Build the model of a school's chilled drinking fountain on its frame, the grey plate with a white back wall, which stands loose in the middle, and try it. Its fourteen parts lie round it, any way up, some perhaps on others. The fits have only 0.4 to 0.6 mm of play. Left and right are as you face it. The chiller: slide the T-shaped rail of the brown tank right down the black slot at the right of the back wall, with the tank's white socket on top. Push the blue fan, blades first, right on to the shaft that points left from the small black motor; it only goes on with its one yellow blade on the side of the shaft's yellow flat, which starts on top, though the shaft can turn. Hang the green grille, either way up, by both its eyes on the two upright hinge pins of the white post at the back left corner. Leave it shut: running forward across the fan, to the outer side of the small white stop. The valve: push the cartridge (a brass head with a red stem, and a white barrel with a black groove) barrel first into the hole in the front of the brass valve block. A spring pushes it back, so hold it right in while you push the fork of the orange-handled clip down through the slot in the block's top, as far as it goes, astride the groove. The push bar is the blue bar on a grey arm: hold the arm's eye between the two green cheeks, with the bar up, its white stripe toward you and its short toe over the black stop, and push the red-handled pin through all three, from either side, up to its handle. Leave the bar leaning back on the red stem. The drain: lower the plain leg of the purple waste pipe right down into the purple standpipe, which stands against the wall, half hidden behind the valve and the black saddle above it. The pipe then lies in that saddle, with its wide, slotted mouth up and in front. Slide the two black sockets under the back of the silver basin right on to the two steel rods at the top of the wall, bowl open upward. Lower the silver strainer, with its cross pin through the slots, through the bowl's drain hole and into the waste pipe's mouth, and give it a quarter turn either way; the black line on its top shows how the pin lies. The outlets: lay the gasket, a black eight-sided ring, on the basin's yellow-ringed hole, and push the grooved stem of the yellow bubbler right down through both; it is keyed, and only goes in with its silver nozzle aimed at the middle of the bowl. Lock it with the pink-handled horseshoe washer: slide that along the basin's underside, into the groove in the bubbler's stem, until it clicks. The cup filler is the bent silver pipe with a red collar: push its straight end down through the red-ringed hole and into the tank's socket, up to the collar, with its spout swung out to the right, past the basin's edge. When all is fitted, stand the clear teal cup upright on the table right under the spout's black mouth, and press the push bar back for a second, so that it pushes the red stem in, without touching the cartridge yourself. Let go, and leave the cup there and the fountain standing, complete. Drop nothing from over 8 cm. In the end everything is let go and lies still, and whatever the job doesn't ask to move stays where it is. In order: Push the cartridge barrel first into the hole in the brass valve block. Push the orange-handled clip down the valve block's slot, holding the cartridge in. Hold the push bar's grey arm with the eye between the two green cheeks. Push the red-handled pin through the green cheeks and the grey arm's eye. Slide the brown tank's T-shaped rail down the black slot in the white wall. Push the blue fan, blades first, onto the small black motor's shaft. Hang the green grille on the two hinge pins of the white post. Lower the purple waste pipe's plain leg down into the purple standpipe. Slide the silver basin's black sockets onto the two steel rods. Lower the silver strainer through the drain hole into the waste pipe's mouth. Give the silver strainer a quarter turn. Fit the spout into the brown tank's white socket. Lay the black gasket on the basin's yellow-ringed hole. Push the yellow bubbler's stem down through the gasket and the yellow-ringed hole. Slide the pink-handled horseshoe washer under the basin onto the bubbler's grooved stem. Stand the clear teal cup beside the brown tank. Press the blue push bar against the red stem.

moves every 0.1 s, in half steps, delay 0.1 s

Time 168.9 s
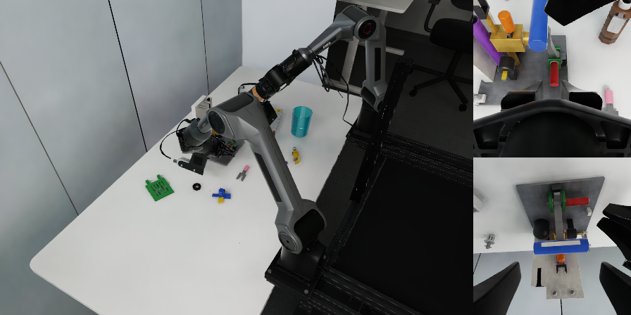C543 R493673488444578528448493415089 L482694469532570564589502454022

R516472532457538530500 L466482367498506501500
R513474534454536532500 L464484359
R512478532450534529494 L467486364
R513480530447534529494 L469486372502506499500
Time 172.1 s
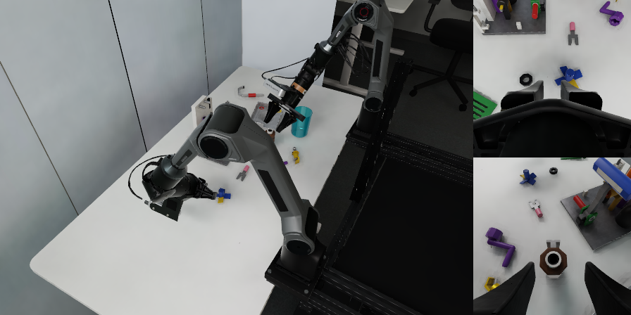C543 R526688492443571459440499580055 L471688424533569564588501453022

R505502488
R502502492
R501500495
hold
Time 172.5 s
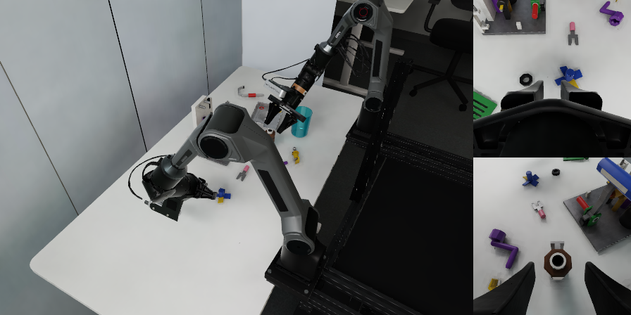C543 R527688491444571457440500580055 L471688424533569564588501453022

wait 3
R494514497
R490526494
R489532493
R489522497
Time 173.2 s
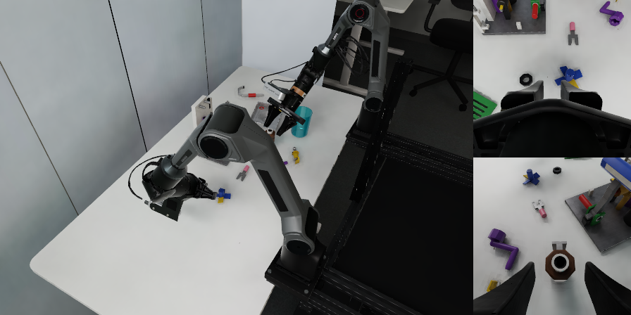C543 R526691490444571456439501580055 L471688424533569564588501453022

R490518499
R491516501
R490516499
R490514499
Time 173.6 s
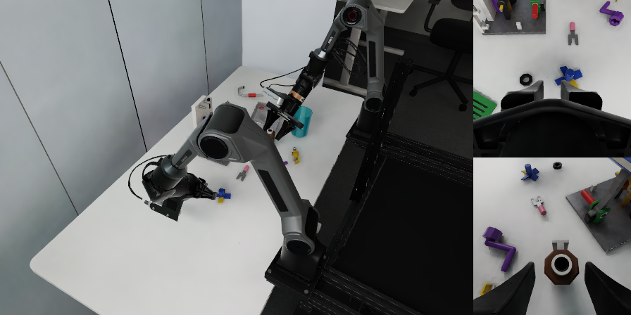C543 R525695489445571456440502580055 L471688424533569564588501453022

R488512500
R488512500
R488510500
R489504502
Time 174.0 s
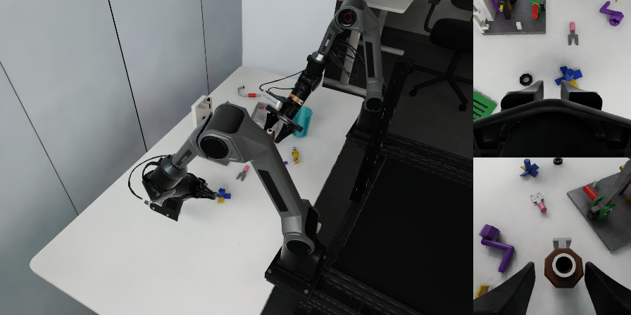C543 R525698488445571457440502580055 L471688424533569564588501453022

R488498503
R490496503502500503460
R490496503502500503460
R490496503502500503460
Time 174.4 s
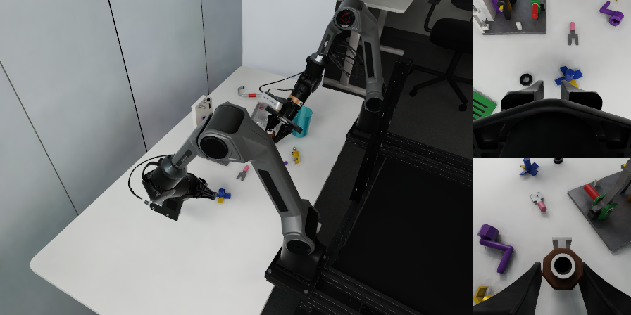C543 R525698488445571457440502580038 L471688424533569564588501453022

R490496503501498502465
R493496504501500502465
R497498502501500502465
hold
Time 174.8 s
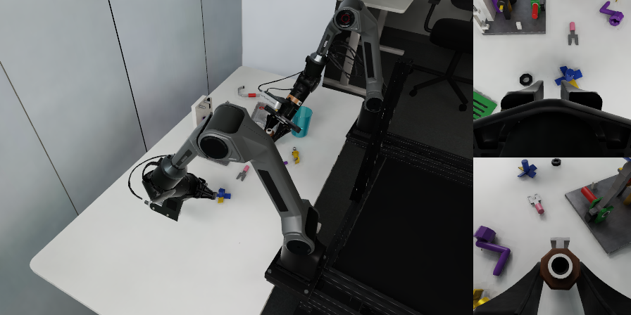C543 R524698489444571457440501580036 L471688424533569564588501453022

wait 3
R500484500 L523492480
R500468500 L546482459
R497460502 L576474439
R495462503503502501490 L594472431
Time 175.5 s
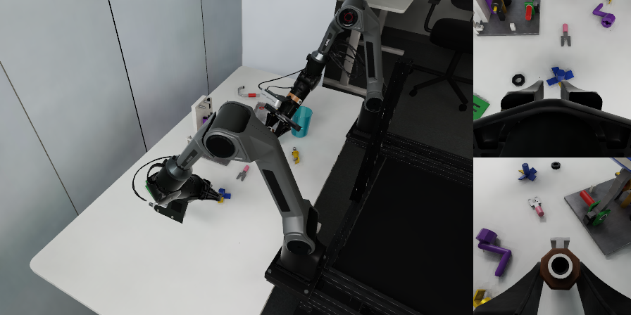C543 R523695489444570457440500580036 L476686420533569564588501453022

R479462515510508501490 L595476437
R463462528514516501490 L589482446
R454460541517528502490 L566490462
R454458548516536500490 L551494472
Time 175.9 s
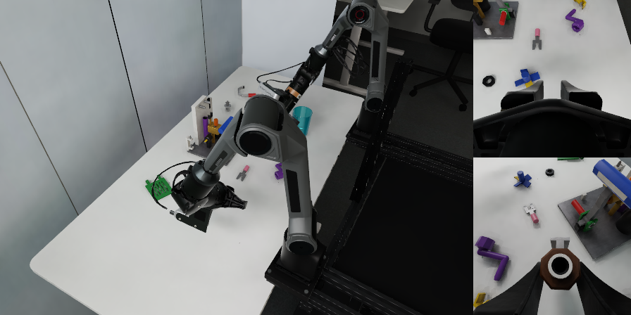C543 R520690491442572463443496582036 L491682411533569565588501453022

R465458551515544498490 L526498485
R471454554511550498490 L511500491
R481452555509556499490 L500502496
R486450555505558501490
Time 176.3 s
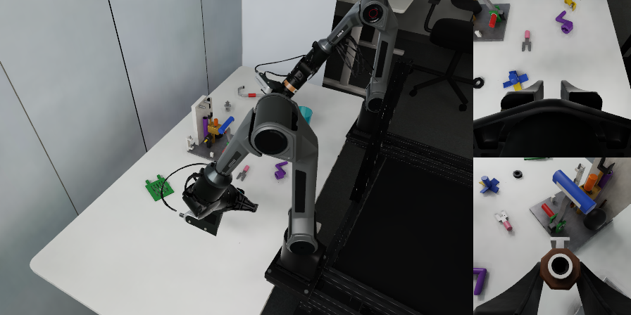C543 R516685496437575480458489590036 L496681408533569565588502453022

R487446556501562502490
R485442557499566503490
R472438556497568506490
R460438551495566507490
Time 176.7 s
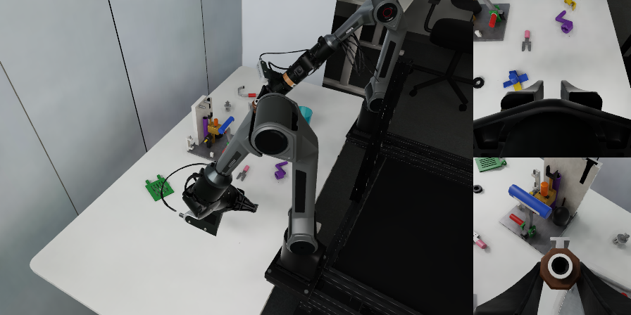C543 R513676505435576505492486599036 L496681408533569565588502453022

R444442542492560510490
R434446534492552510490
R428460524491544508490
R427470517491538508490
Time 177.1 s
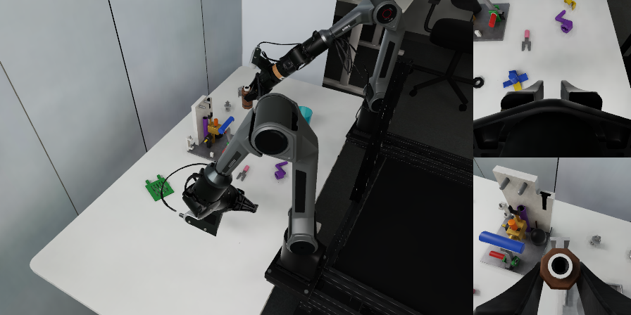C543 R504668511435573523523490597036 L496681408533569564588502452022

R427480510492530507490
R429484505492526507490
R432490503491522505490
R436494501493520504490
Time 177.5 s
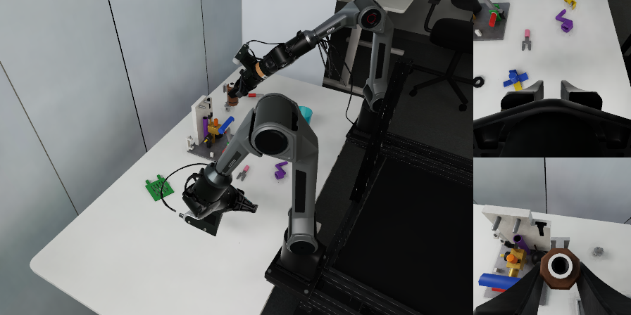C543 R491665511436572529537495593036 L496681408533569564588502453022

R445498502495516503490
R453500499496512505490
R465502500498510504490
R470500501498510504490
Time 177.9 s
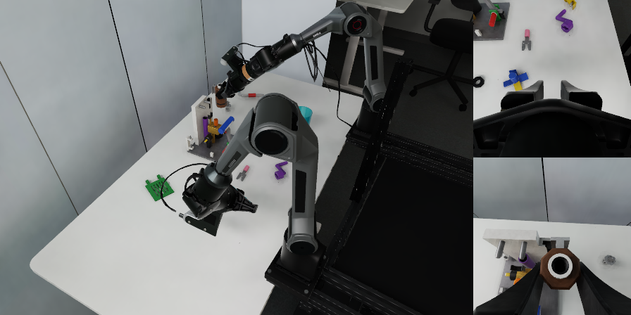C543 R482667510437572531543499590036 L496681408533569564588502453022

R477498504499508503490
R481498504499506503490
R488502503
R491504501
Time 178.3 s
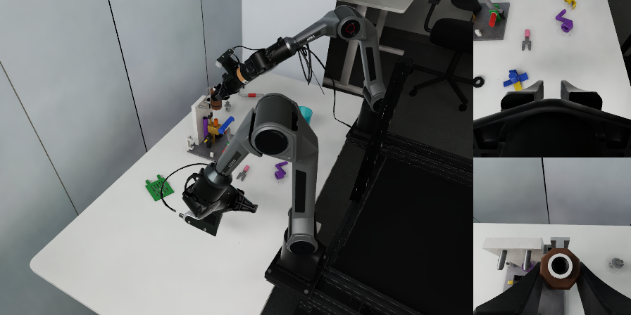C543 R478668510438572531546501589036 L496681408533569564588502453022

R495506499501502502490
R494504497
R494500497
R496496498
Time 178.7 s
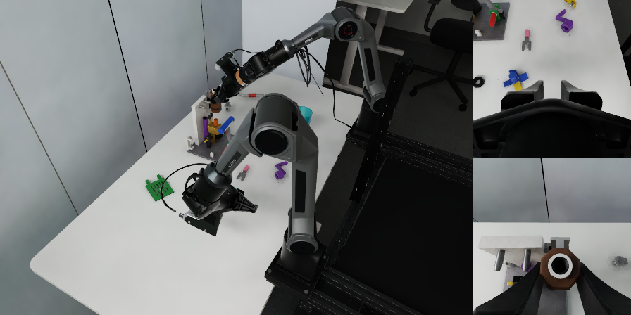C543 R478671509438572532547501588036 L496681408533569564588502453022

R497494499
R497494502
R497494502
R498494501
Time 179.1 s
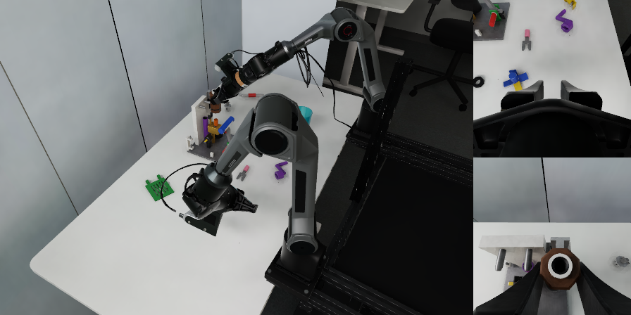C543 R478671509438572532547501588036 L496681408533569564588502453022

R498494501
R498496501
hold
hold
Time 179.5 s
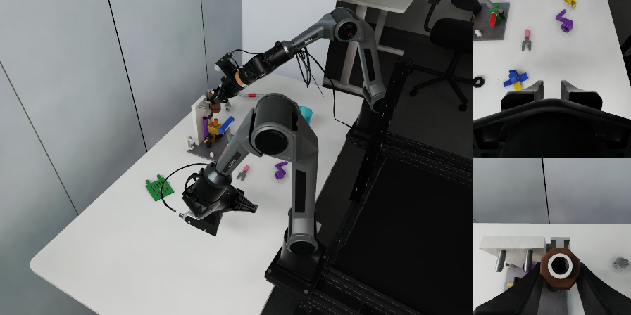C543 R477671509438571532546501589036 L496681408533569564588502453022

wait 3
R500500500498498501490
R500504500
R501508502
R502508503
R502508503
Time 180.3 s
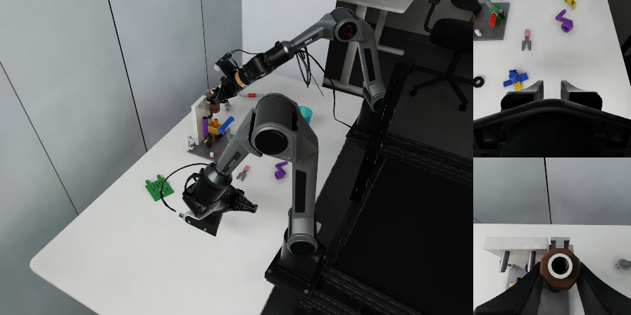C543 R477670508436571531545502589036 L496681408533569564588502453022

R504508502
R505508504
R505510504
R505512504
R505512504
R502512503
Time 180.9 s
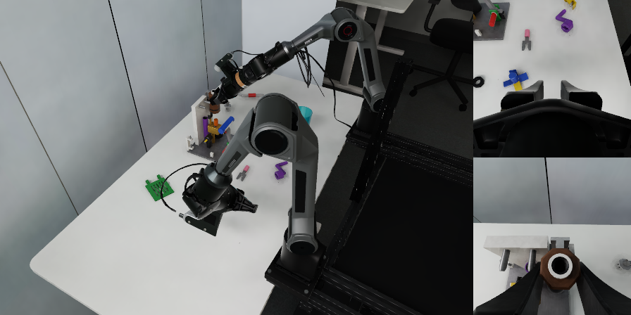C543 R477671508436571531545502589036 L496681408533569564588502453022

R503514505
R503518505
R503514505
R503512505
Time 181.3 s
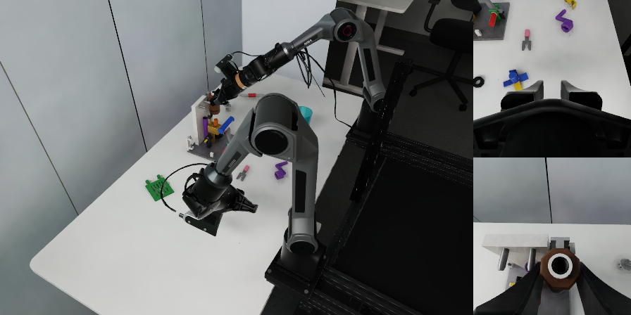C543 R477672508436570531545502589036 L496681408533569564588502453022

R503512505
R503512505
R505512504
R505512504
R505512504
